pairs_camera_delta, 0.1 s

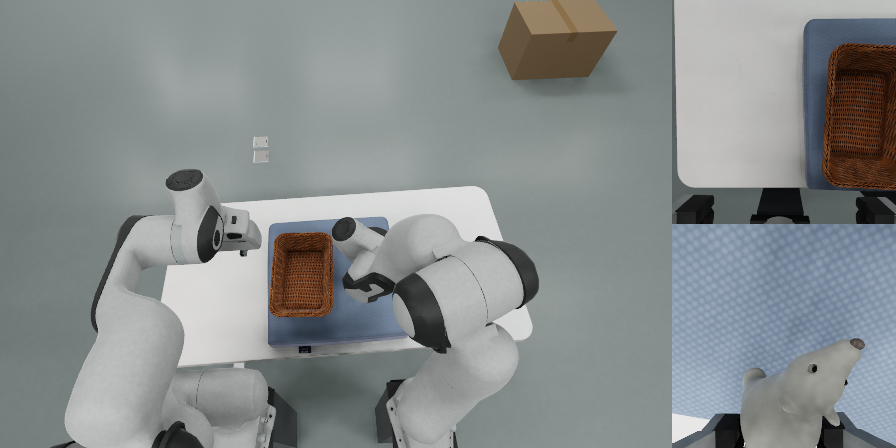R 119 130 1173, 36 42 84, -31 -79 53, 38. L -278 73 946, 3 56 83, 100 -6 1, 78. Camera 1127, -2 -53 -85

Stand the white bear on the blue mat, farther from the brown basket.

R: position x=+7 y=+18 z=-19 rotation rx=+1.3 ry=+7.1 rz=+11.9 grip=-5 | L: position x=+16 y=+14 z=+25 rotation rx=+0.7 ry=+0.3 rz=-0.3
